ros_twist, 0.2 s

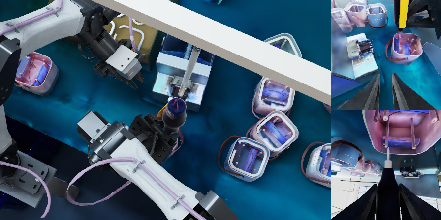R 225 -15 137, 64 -32 -70, 37 93 -8, 33. L 297 105 128, -22 -78 -58, -97 25 3, 18. Camera 37 -93 1090, 23 11 -97, 43 -90 0

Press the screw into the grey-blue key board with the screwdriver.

right_twist: {linear: {x: 0.004, y: 0.000, z: 0.010}, angular: {x: 0.00, y: -0.06, z: 0.00}}
right_gripper: {position: 0.000}
left_twist: {linear: {x: 0.000, y: 0.000, z: 0.000}, angular: {x: 0.00, y: 0.00, z: 0.00}}
left_gripper: {position: 0.018}
